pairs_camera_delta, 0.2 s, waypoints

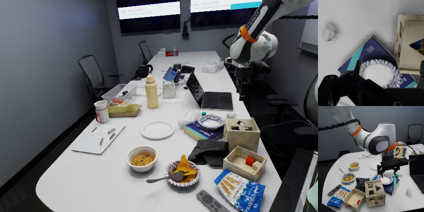R 419 -48 934, 11 86 50, -20 52 -83, 87. Camera 626, -8 -90 -42

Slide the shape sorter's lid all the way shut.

position x=+1 y=+1 z=+2 grip=+1
